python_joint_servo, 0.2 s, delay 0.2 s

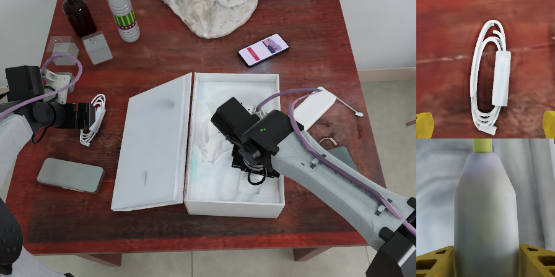R joints 42 104 90 -66 14 54, 306 -87 144, 28 -6 -96, -23 -97 0, 42. L joints 11 103 77 -31 8 12, 449 374 120, 55 -3 -84, -6 -100 0, 79. Camera 13 -15 846, 45 5 -89, 2 -100 -4
right.servo_j([0.737, 1.817, 1.574, -1.153, 0.240, 0.943])
right.gripper.move(0.042)
left.servo_j([0.188, 1.803, 1.335, -0.538, 0.137, 0.212])
left.gripper.move(0.079)

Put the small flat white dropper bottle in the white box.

right.servo_j([0.738, 1.826, 1.584, -1.162, 0.250, 0.950])
right.gripper.move(0.000)
left.gripper.move(0.078)
